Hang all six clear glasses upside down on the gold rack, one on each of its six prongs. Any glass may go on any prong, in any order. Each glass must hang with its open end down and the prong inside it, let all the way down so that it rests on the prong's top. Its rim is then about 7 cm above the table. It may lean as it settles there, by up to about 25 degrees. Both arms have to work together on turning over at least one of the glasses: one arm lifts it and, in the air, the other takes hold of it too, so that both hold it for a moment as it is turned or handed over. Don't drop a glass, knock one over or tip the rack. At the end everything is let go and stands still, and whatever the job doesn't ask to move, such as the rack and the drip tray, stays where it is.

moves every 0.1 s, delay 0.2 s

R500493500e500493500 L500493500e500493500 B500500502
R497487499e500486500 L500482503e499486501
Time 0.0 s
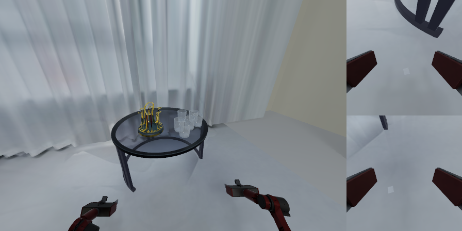C524 R602696390498568574600501502092e609658258 L393710371498569573600502501091e389660238 E500524

R497483499e500484500 L500477503e499483501
R497485499e499482499 L500479504e500481501
R497483500e499480500 L500478503e499480501
R497484500e500482500 L500477503e499481501
R497484499e500482499 L500478503e499482501
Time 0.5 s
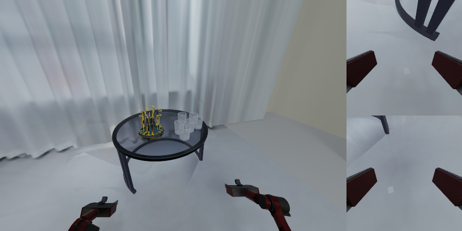C524 R603693389499568574600501501092e609656257 L394708371498569572600502501091e389658238 E500524

R498484499e500482499 L500478503e499482501
R497484499e500482499 L500478503e499482501
R497483499e500482500 L500478503e500482501
R497483499e499482500 L499478503e500482502
R497484500e499482500 L500478504e499482502
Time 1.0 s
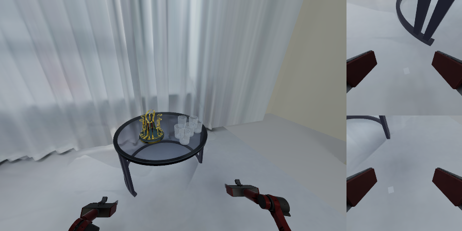C524 R601697392498567574600501502092e609660259 L392711371498569572600502502091e389662239 E500524

R497484500e500482500 L500478504e499482502
R497484499e500482499 L500478503e499482501
R497484499e500482499 L500478503e499482501
R497483499e500482500 L500477503e499482501
R497484499e499482500 L499477504e499482501
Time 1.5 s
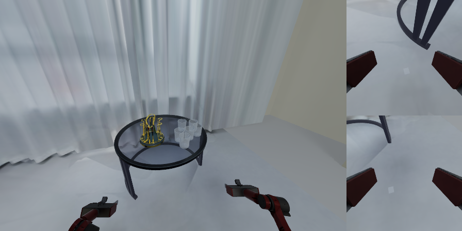C524 R603697391498567574600501502092e610660259 L393711371498569572600502501091e390662239 E500524

R497484500e499482500 L500478503e499482502
R497483500e500482500 L500478503e499482501
R497483499e500482500 L500478503e500482501
R497484499e500483499 L500478503e500482501
R497484499e499483500 L500478504e499482502
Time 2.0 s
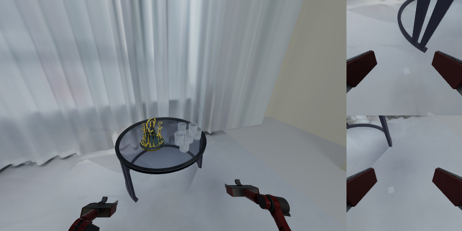C524 R600692390499567574600501501092e606655257 L391706372498569572600502500091e386657239 E500524

R497484499e499482500 L500478504e499482502
R497484499e500482500 L500478503e499482501
R497484499e500482500 L500478503e499482501
R497484500e500482500 L500478503e499482501
R497483500e500482500 L500477503e499482501
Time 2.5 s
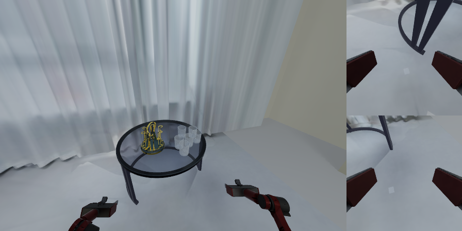C523 R601693389499567574600501500092e606656257 L391708372499569572600502500091e386658240 E500524

R497483499e500482500 L499477503e499482501
R497484499e499482499 L499480502e500482501
R498484499e499482499 L500480502e500482501
R497484499e500482500 L501480502e499482501
R497484499e500482500 L500480502e499482501
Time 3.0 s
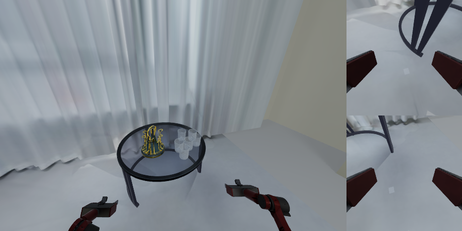C524 R608696388498567574600501502092e616659256 L399711367498569573600502502091e396661235 E500524

R497484499e500482500 L500480502e500482501
R497483500e500482500 L500479502e500482501
R497483500e499482500 L500479502e500482501
R497484499e499483499 L500479502e499482501
R497484499e500483499 L500479502e499482501
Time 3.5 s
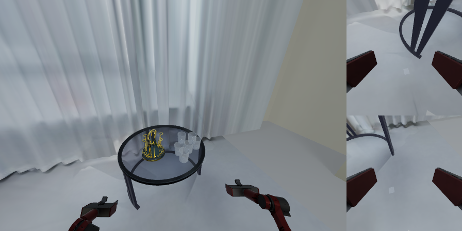C525 R603696388498567574600501502092e610659256 L393710369498569573600502501091e390661236 E500524

R497484499e500482500 L500480502e500482501
R497484499e500482500 L500480502e500482501
R497483499e500482500 L500480502e500482501
R497483500e499482500 L500480502e500482501
R497484500e499482500 L500479502e499482501
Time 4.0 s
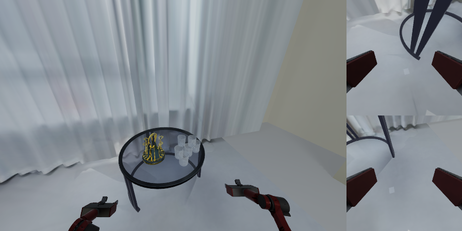C525 R602699387499567574600501501092e608662254 L392713369498569573600502500091e388664236 E500524

R497484499e500483500 L500479502e499482501
R497484499e500483499 L500480502e500482501
R497484499e500482500 L499480502e500482501
R497483499e500482500 L500480502e499482501
R497483500e499482500 L500479502e499482501
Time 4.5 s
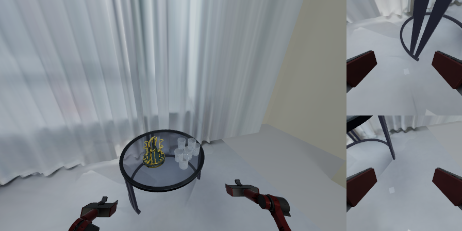C524 R604697390499567574600501501092e610661258 L394712371498569573600502501091e390663239 E500524

R497484500e499482500 L500479502e500482501
R497484499e500482500 L500480502e500482501
R497483499e500482499 L500480502e499482501
R497484499e499482500 L500479502e499482501
R497484499e500482500 L500479502e500482501
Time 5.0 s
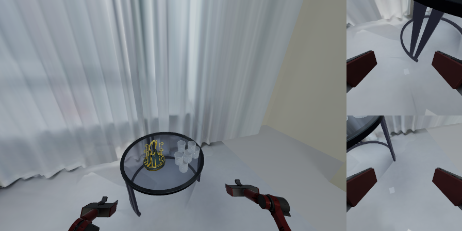C525 R602700388499567574600501500092e607663255 L392714371499569573600502500091e387665238 E500524

R497484499e500482500 L500480502e500482501
R497483500e499482500 L500480502e500482501
R497483500e499482500 L500479502e499482501
R497484499e500482500 L500479502e499482501
R497484499e500483499 L500480502e500482501
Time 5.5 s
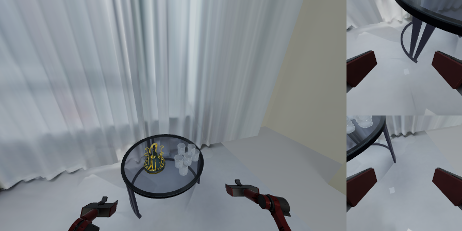C524 R601694391499567574600501501092e607657258 L392708372498569573600502500091e388659240 E500524

R497490499e500489500 L500486502e500488501
R497497499e500495500 L500493502e500495501
R497501500e499499500 L500497502e500498501
R497501500e499499500 L500497502e499498501
R497501499e500499499 L500496502e499498501
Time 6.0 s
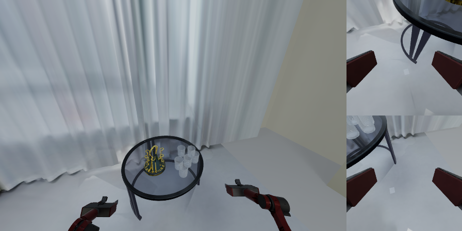C524 R601696388498567574600501502092e608659256 L391710368498568573600502501091e388661235 E500529

R498500499e500499500 L500497502e500499501
L500498501
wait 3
E500618
E500618
E500575
E500519
hold
hold
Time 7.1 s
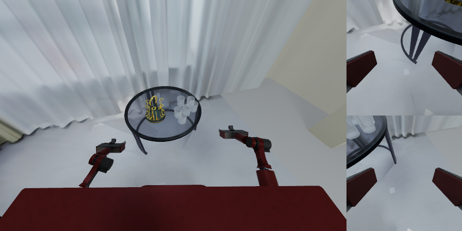C547 R600691387499567574600501501092e606654255 L391705369498568573600502500091e386656237 E500548

R498499499 L501498500
R496498498 L502497499
R487492493497500500500 L507489497497500500500
R479487488495500500500 L512482494495500500500
R466480482494500500500 L519470491494500500500
R456474477492500500500 L525463488492500500500
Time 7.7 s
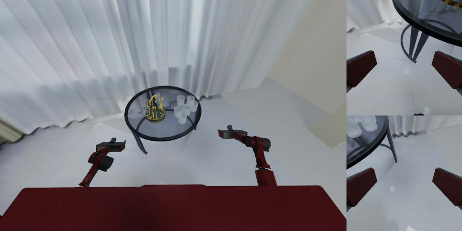C547 R595688384499570571600501501092e601654255 L393700368498571570600502501091e388656239 E500548

R448470473491500500500 L529457487492500499500
R445467471492500500500 L531454486491500499500
R444467471492500500500 L532453486491500500500
R444467471491500500500 L532451486492500500500
R445468471491500500500 L531453486492500499500
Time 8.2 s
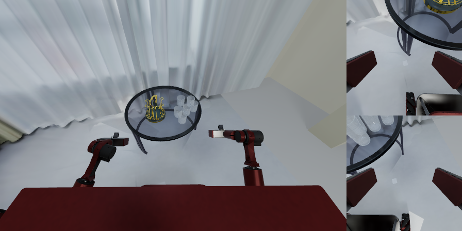C547 R569674369499581559600501501092e583652260 L408678360498582558600502501091e399655251 E500548

R444466471491500500500 L532452487491500499500
R444466471491500500500 L532452487491500500500
R444466471492500500500 L532451487492500500500
R449469473492500500500 L529455488492500499500
R453472475492500500500 L527459489492500499500
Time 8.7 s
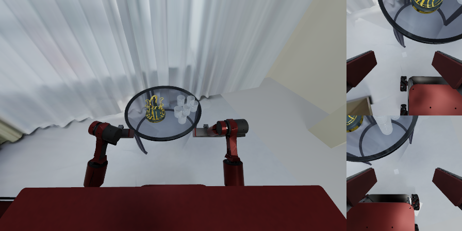C547 R539657353500590544600500500092e561645267 L425653352499590543600501500091e416648272 E500548

R464478482494500500500 L520469492494500500500
R476485488496500500500 L513479494496500500500
R487492493 L508488496
R495496498 L503495499
hold
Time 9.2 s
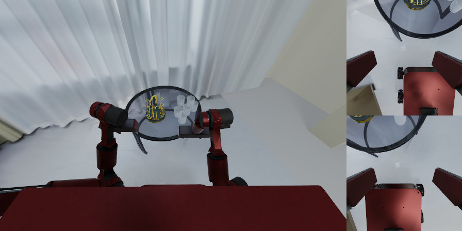C547 R522647344499594535600501500092e547636272 L434639348500594534600500500091e429639286 E500548

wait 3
B504498501
B509496502
B513494503
B517493504
B518492505
B518492505
